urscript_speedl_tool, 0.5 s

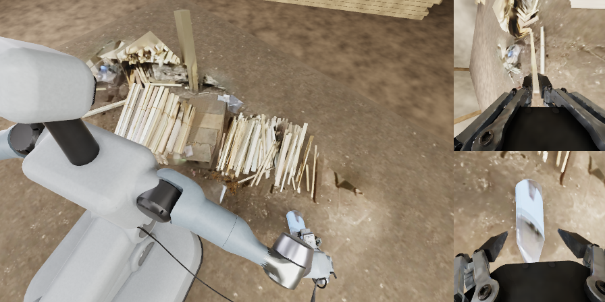R 375 1183 197, 13 88 46, 97 -21 11, 101. L -991 889 895, 11 73 68, 35 61 -71, 12. Camera 1290, 0 86 51, 100 0 0

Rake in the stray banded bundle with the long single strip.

speedl(in_tool([0.000, 0.000, 0.000, 0.00, 0.00, 0.00]), a=5) # right
rq_move(1) # right
speedl(in_tool([-0.141, 0.023, 0.017, -0.03, -0.28, -0.12]), a=5) # left
rq_move(255) # left
